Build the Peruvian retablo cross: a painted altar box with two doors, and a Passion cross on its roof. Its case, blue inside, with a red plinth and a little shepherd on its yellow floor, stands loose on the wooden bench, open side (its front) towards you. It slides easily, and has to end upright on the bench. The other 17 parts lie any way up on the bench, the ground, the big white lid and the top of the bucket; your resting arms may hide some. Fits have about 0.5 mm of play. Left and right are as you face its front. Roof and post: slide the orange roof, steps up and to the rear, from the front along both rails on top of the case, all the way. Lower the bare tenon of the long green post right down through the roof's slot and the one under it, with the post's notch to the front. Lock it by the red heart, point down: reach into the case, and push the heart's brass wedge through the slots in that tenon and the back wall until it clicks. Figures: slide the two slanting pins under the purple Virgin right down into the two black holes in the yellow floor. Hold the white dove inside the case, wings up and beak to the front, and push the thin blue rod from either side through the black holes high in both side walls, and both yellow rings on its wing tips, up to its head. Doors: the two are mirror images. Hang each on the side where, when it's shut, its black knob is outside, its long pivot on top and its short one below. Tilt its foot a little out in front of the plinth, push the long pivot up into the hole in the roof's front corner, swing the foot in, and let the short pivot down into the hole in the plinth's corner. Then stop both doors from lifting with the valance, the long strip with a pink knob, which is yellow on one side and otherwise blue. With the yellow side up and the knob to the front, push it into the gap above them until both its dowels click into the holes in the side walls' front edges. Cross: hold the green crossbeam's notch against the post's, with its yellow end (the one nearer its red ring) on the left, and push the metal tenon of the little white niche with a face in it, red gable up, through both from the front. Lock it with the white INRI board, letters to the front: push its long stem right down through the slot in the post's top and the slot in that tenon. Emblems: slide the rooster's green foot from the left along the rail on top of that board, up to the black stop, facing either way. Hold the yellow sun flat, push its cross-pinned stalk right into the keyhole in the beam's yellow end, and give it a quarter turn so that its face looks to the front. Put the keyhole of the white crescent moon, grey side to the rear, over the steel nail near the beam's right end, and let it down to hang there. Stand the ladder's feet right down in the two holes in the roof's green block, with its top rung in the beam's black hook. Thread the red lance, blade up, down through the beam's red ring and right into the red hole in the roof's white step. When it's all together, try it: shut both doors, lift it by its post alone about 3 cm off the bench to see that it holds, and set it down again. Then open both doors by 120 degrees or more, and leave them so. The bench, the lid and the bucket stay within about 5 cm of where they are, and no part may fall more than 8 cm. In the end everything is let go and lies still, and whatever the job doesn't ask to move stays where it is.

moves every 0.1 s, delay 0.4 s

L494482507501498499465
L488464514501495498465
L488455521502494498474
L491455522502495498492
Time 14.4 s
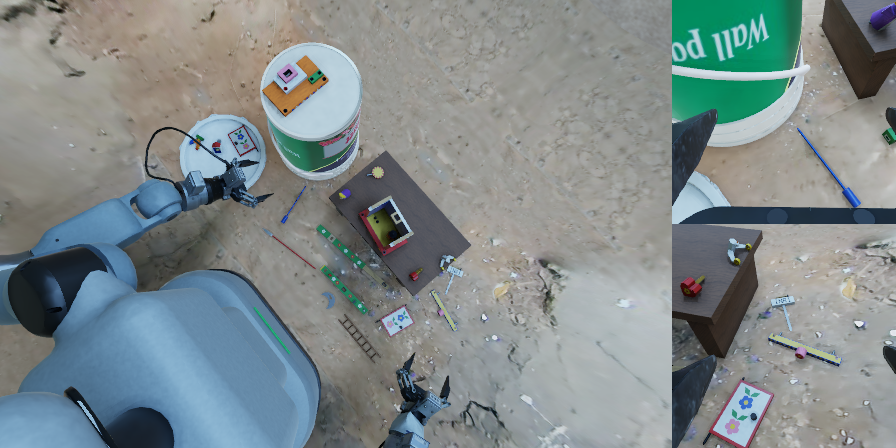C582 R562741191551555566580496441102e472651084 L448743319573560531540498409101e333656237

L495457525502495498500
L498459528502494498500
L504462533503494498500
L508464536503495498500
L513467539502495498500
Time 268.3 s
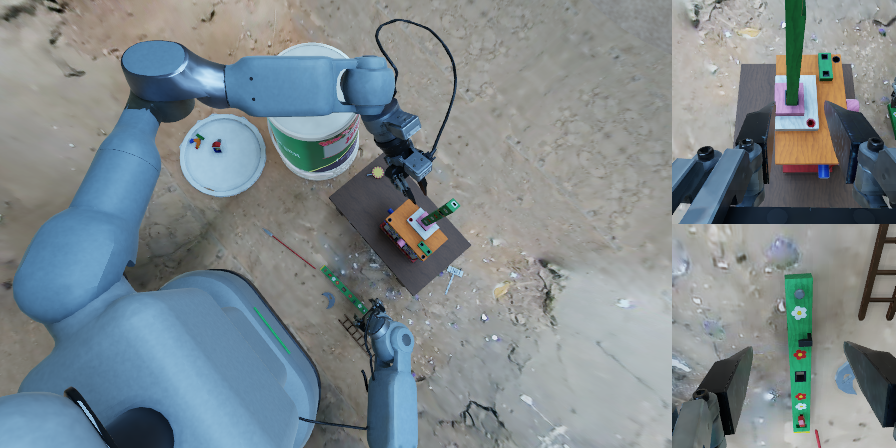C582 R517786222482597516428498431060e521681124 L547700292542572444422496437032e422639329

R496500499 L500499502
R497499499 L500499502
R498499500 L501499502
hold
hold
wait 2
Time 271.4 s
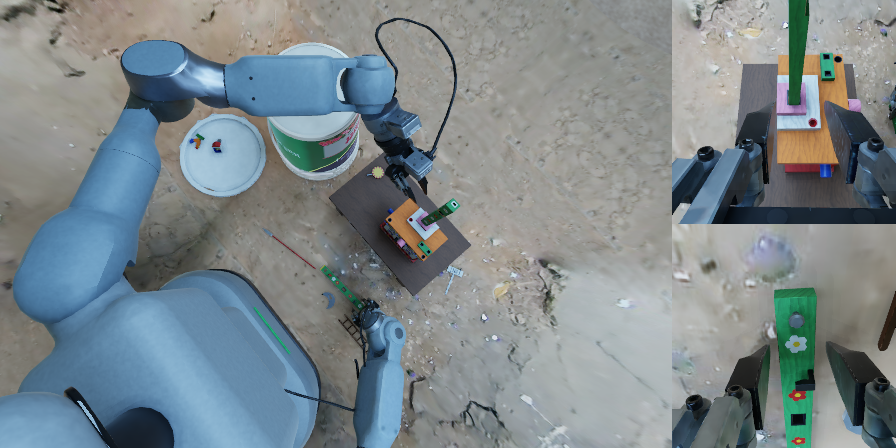C582 R514801223480597516428497430025e510690130 L548699292542572445423497437032e422639329

R500500499500500500478
R500496499 L486505505501500500528
R500491499 L473510510501501501528
R500488500 L466514511501501501519
R500492500 L478509503501501501505
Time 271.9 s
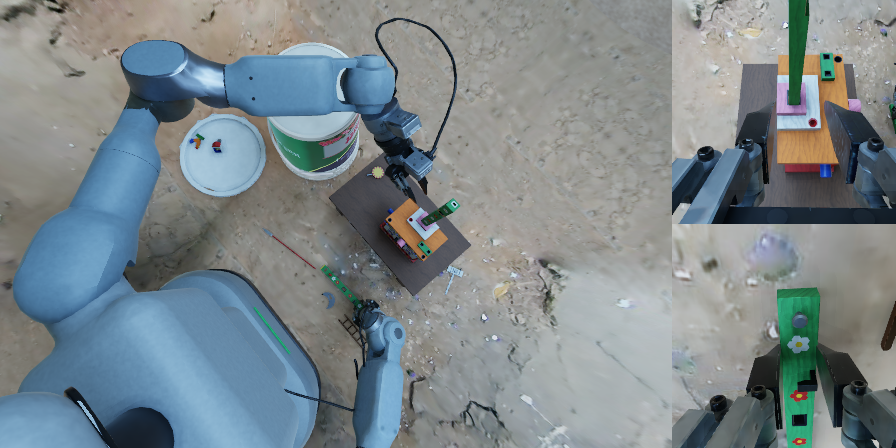C582 R514801223480597517428497430022e510690130 L548699292542572445423497437032e421639329

R501490501 L478509504501502501500
R502485501501501499490 L473509505
R503481503502500498490e496497491 L465514511502501501500
R501488501e495499494 L477509504
R501487503502501498490 L478507501501502501500
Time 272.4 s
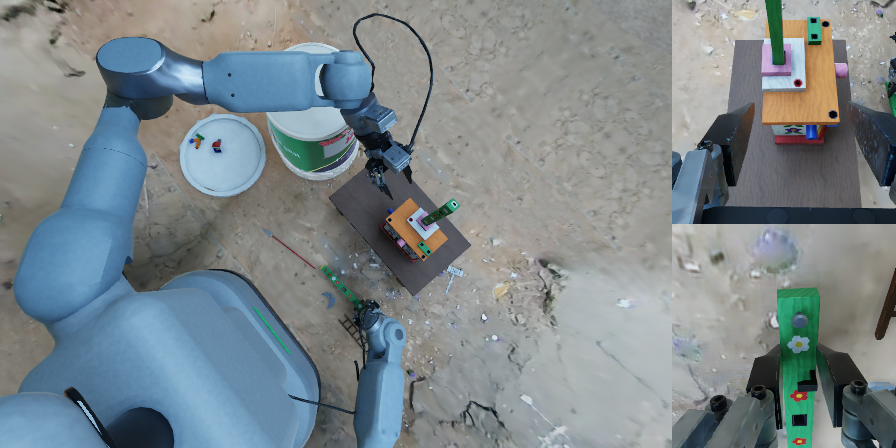C582 R514797223480597516428497430022e510689128 L536703297541573446422498438059e411638330

R503482504503500497490 L471508503501503501500
R505478505504500496490 L463512508502502502500e472501496
R505485504503500497490 L477508503e482503496
R504485505504500497490 L479503499501502500500
R507481506505500495490 L471503501502503500500
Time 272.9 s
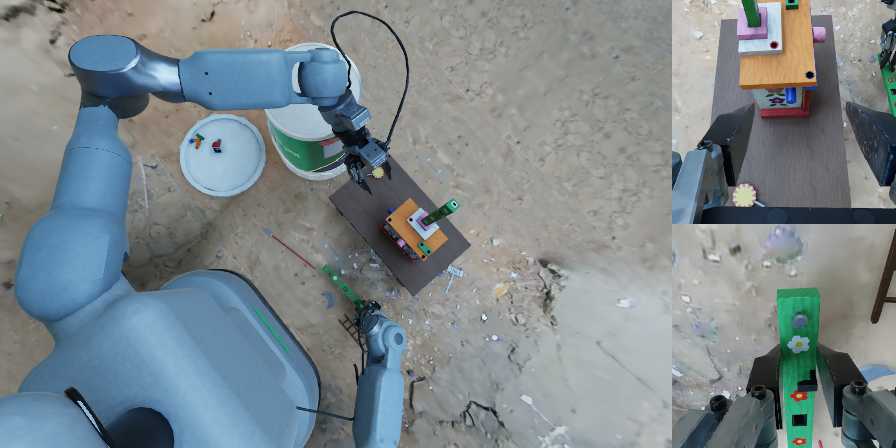C582 R515791224484597519428502431022e509688125 L524707302540575447421499439059e402637330

R508477507506500493490e490497487 L463507504503502502500
R504485505504500496490e489500492 L477505500
R502485505504501497490 L477503495502503501500
R507481507506501494490 L469503496503505501500
R509477508507500493490 L462504497504504502500
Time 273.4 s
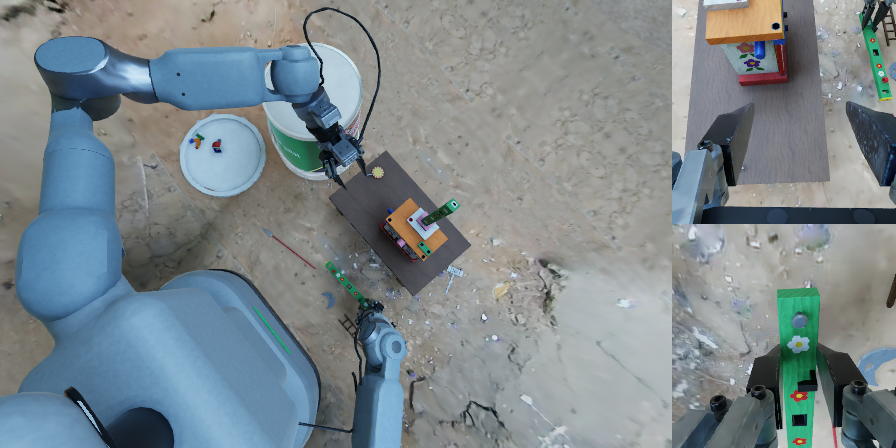C582 R520781227494596527429515431022e509685120 L507712306537578450419500441059e389634328

R504485504504500496490 L476503495503503502500
R505485504504500496490e490499494 L477501493504504502500
R508481506505500494490e488499492 L469501492505506502500
R507477509507501494490 L463501493506506503500
R504484506505500497490 L477501493504504502500
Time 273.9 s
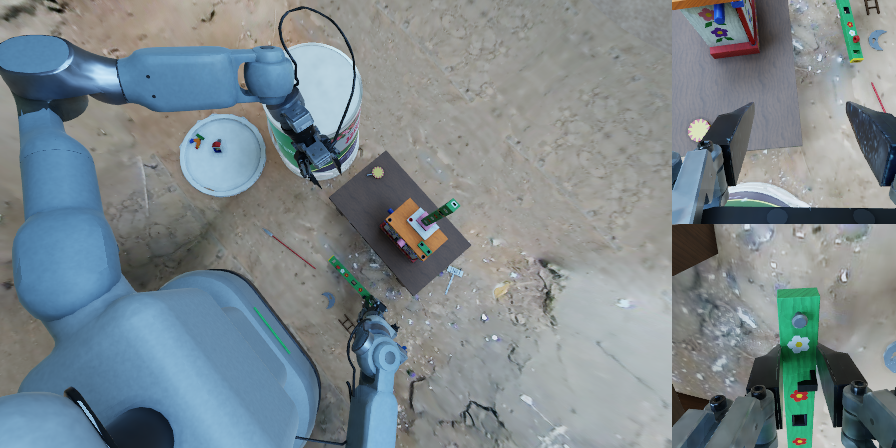C582 R522773230501594535431526433022e505684115 L493713306533582453417501445059e378630325

R505485503504500496490 L477503494504505502500
R508480506505500494490 L469506497507506503500
R508477508506500493490e488498493 L463507497508507504500
R506485505504500496490e488501496 L478504494504505502500
R503486505504501497490 L479507497504504502500
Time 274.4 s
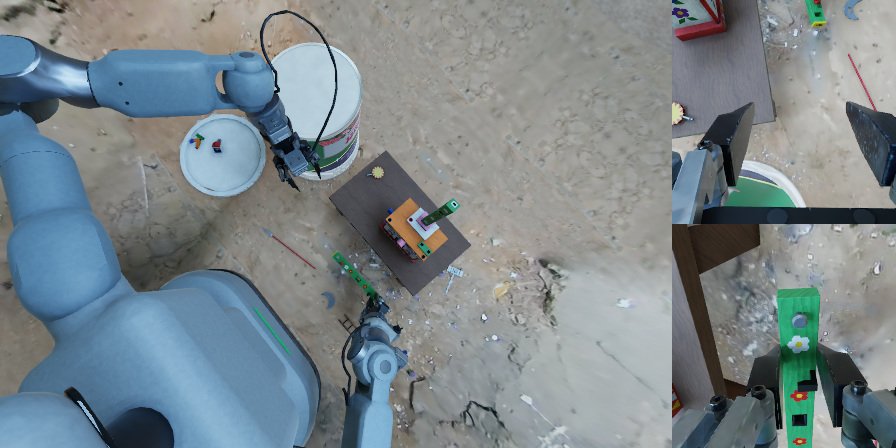C582 R525766233509590543433537436022e502683112 L481714305527587458413503451059e370626322

R507481506506501494490 L472513504507506503500
R508476508507500493490 L467515504507506503500
R504486503504500496490 L480509500503504502500
R505485505504500496490 L481511503503504502500
R507481506505500494490 L476516509506505502500
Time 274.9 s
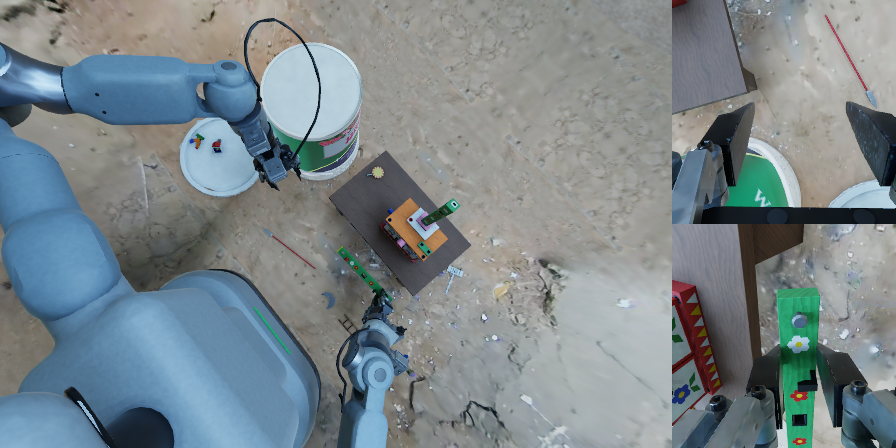C582 R529757236518585550437549440022e499682110 L467717306519592467409505460059e363622318

R509477508506500493490e488499495 L470520510506504503500
R504486504504500496490e488501497 L481512504503503502500
R504485505504500497490 L483513506502503502500
R507480506506500494490 L479517512504504502500
R509476508507500493490 L472522515505504503500
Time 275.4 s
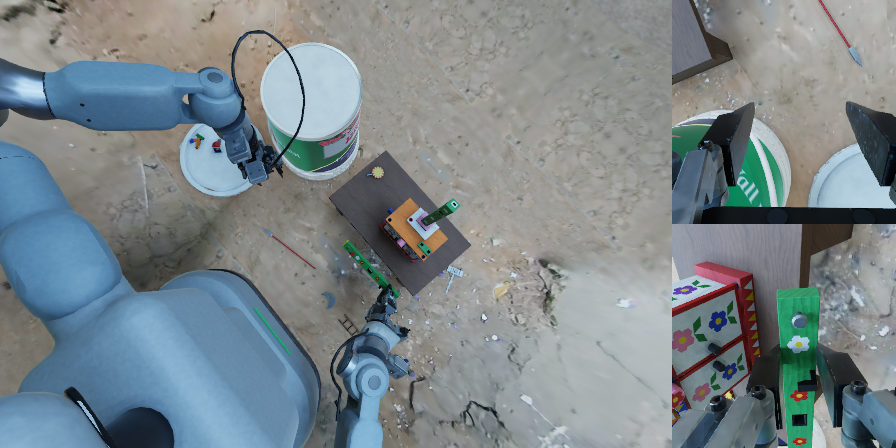C582 R533748240527577558443561445022e497680107 L454725310514596476405505468059e358618315

R504487504503500496490 L482514508503502502500
R505485505504500496490 L482514509503502502500
R507480506506500494490 L479519515504503502500
R508478507506500493490 L473523516504503503500
R505486504504500496490e494501499 L482515510503502502500
